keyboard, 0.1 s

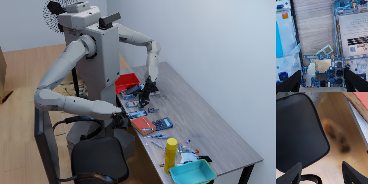R -116 1177 1279, 4 93 38, 100 0 -10, 59. L 25 1269 1672, -36 93 -6, -17 0 99, 63. Camera 1309, 0 56 83, 100 0 0

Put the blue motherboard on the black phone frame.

L> d4 f4 s15 q2 x11
